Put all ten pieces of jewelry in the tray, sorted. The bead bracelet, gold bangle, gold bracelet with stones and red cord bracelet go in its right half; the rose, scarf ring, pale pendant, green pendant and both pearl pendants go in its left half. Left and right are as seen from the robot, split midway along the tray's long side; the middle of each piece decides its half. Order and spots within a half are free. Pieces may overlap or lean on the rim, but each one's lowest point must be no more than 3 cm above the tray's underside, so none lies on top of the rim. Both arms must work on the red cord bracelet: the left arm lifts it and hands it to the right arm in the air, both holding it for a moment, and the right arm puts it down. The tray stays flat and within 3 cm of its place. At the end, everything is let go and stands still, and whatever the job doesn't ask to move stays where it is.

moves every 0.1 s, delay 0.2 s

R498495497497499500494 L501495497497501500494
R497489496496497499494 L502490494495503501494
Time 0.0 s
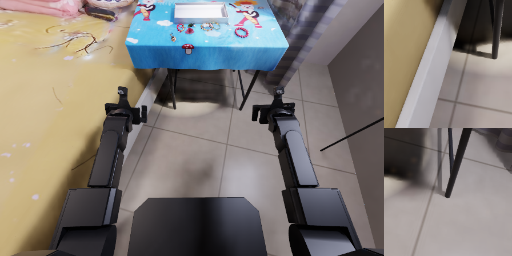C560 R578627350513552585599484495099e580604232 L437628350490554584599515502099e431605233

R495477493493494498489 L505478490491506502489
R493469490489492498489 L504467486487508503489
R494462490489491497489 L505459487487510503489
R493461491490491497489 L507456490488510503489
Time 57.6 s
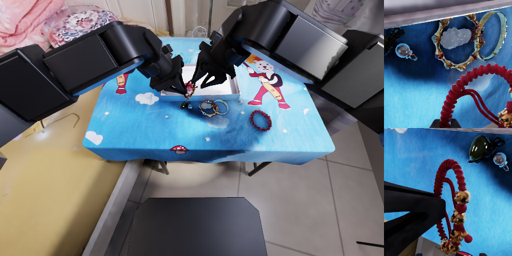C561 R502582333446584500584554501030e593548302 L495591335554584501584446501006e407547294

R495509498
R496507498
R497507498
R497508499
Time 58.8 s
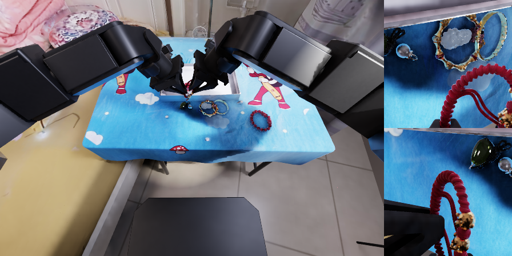C561 R500587333447585500585553499012e590551302 L495592335554584501584446501006e407547294

R498498498501499500495 L501499498
R498497498501499501495 L501499498
R498497497500498501495
R498498498500499500495
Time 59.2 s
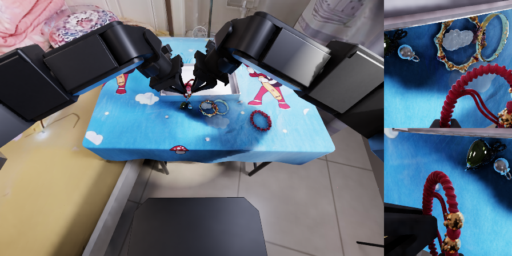C561 R500588333447585500585553499006e590551302 L495592335554584501584446501006e407547294

R498498499501499500504
R498497498
R498497498
R498497498
R498498498
R498497498
R498497498
R498498498
R498498498
R498497498
R498497498
R498497498
R498497498
R498497498
R498498499
R498498499
R498499498
R498499498
R498499498
R498499498
R498499498
R499499498
R498499498
R499499498
R499499498
R499499498 L500500500500500500514
R499499498 L500500500500500500512
R499499498 L500500501500500500508
hold
R502499502
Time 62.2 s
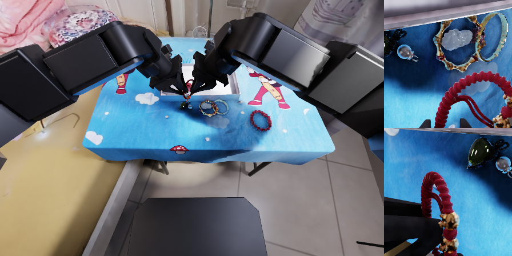C561 R500588332447585499585553500005e590551302 L495592335554584501584446501016e407547294

R502499502
R502500502 L497495500
R502500502 L494491500
R501500502 L487485500
R502499502 L480478501
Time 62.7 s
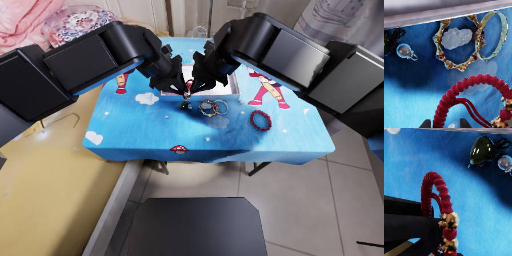C561 R499588332447585499585553500005e590551302 L495592334554584499584446501016e406546294

R505501506500499501500 L473480502503502503513
R508503511500498502500 L472487499504505505513
R519509522499498501500 L467495497505508509508
R531514534498499501500 L462502495505511512500
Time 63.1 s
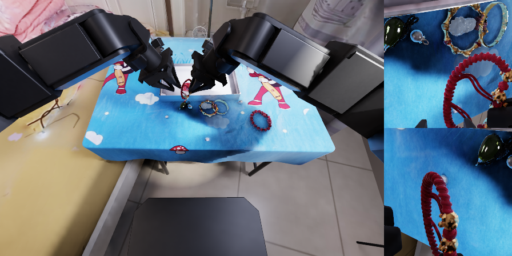C561 R497586331444583497583556506005e591551301 L487585334553585498585447498028e400541292

R533513535499502499500 L470501496504508510500
R533510537500502499500 L471501497504507509500e487486491
R529508536500498501500 L469501495504510510500e486486490
R531509537500500500500 L467502495503508509500
